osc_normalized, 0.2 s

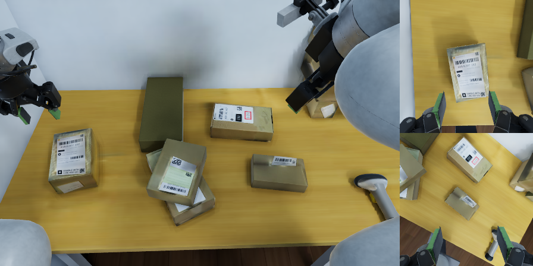R 285 -226 369, 42 2 -91, 55 -80 24, 82. L 380 354 221, 18 -8 -98, 10 -99 10, 67. Camera -104 -6 716, 65 -3 -76, -3 -100 1

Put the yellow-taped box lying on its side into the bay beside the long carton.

[-0.034, 0.138, -0.038, -0.056, 0.007, 0.153, -0.85, 0.114, 0.006, -0.142, -0.026, 0.073, 0.018, -0.52]
